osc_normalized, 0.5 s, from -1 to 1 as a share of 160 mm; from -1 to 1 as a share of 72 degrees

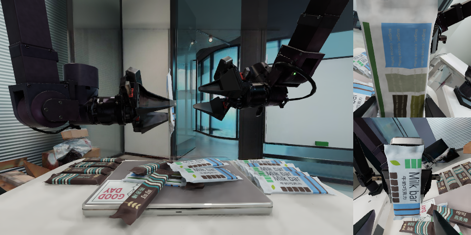R 335 -63 205, -13 99 -6, 85 8 -52, 62. L 311 11 177, 13 -99 1, -85 -10 52, 50. Camera -34 -11 181, 100 1 -5, 1 -100 0

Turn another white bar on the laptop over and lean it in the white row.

[-0.009, 0.145, 0.003, 0.023, -0.012, 0.008, -0.41, 0.000, 0.000, 0.000, 0.000, 0.002, -0.001, 0.85]
